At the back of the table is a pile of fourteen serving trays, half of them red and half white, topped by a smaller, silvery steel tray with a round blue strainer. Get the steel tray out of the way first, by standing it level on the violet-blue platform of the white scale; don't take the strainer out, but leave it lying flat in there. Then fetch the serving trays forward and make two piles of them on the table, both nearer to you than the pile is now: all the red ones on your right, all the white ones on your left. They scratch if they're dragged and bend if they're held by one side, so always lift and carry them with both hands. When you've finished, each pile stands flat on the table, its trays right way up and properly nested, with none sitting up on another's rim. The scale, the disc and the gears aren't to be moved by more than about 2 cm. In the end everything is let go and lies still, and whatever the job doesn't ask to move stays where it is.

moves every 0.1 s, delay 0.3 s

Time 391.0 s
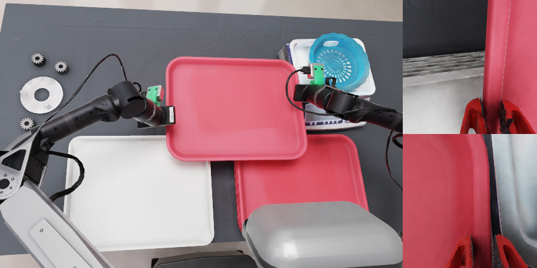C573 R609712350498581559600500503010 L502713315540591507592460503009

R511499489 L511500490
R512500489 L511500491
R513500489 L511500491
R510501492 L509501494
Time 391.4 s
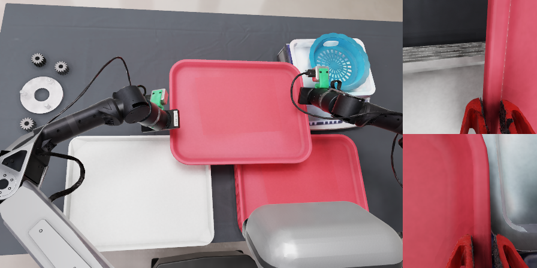C573 R611711347498581558600500503010 L504712312540592508592460503009

R510502491 L509501493
R511502490 L510502491
R513503488 L512502489
R513503488500500500491 L512502490
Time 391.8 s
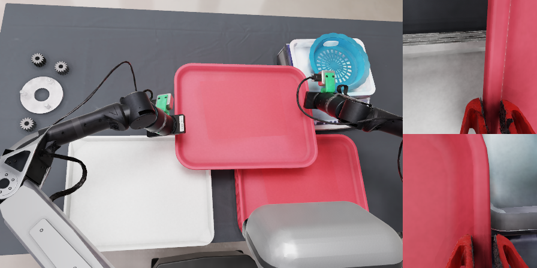C573 R615710344498581559600500503010 L508711309540591508592460503009

R513503488 L512502489
R513503488 L512502489
R513503488 L512502489
R513502488 L513502489
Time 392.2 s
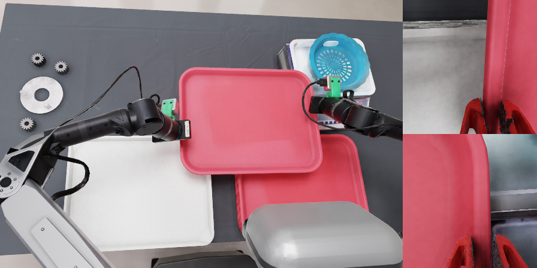C573 R619710340498581559600500503010 L512711305539592508592460503009

R509502492 L509502493
R509503492 L509503493
R511503491 L510503491
R513503488 L512503489
